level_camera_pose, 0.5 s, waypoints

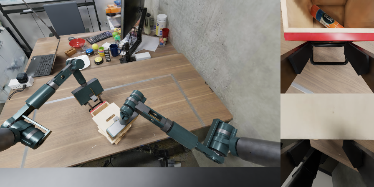R -100 671 282, -19 96 19, 70 0 72, 64. L -263 697 444, 29 92 -28, -69 0 -72, 60. Base. Camera 791, 0 79 61, 100 0 0
R475668320481596519570500572064 L434674361529592472431500428060 B500500500

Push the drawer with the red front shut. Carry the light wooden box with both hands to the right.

R475667320481596519570500572063 L439674356529592472431500428060
